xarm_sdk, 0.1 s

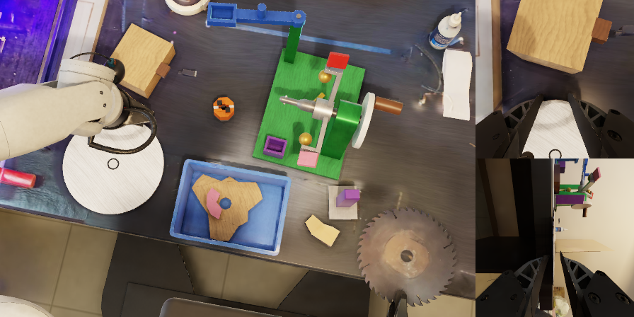R 157 -284 3, 100 -2 -1, 1 0 100, 25. L 405 274 13, 22 -1 -98, -2 -100 0, 48. Camera 107 1 1068, 23 4 -97, 18 -98 0
right.set_servo_cartesian([157.3, -284.3, 2.9, 90.7, -0.1, 88.6])
right.set_gripper_position(259)
left.set_servo_cartesian([405.0, 274.3, 12.6, 179.9, -12.4, -1.1])
left.set_gripper_position(501)

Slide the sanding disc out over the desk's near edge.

right.set_servo_cartesian([157.4, -284.3, 3.0, 90.7, 0.0, 88.6])
right.set_gripper_position(269)
left.set_servo_cartesian([382.5, 275.8, 10.8, 179.9, -12.2, -1.1])
left.set_gripper_position(517)
